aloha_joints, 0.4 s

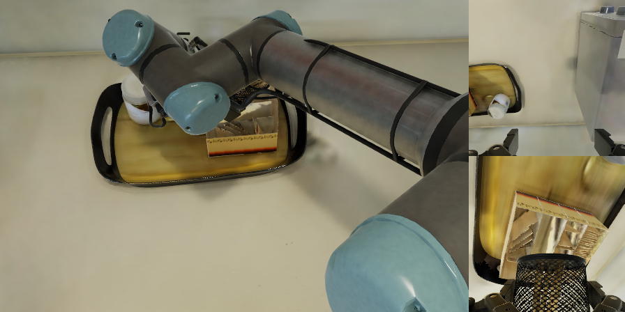R joints 128 -54 75 -113 -125 107, 582 30 157, 38 -43 -82, 89 40 20, 85. L joints 73 -126 111 -102 -82 -15, 372 464 424, 48 0 -88, 0 100 0, 88. Camera 0 0 855, 53 3 -85, 1 -100 -2
[1.277, -2.205, 1.941, -1.787, -1.437, -0.253, 1.00, 2.229, -0.947, 1.313, -1.981, -2.176, 1.859, 0.97]

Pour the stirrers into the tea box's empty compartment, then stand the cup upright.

[1.277, -2.205, 1.941, -1.787, -1.437, -0.253, 1.00, 2.271, -0.865, 1.121, -1.937, -2.003, 1.897, 0.52]
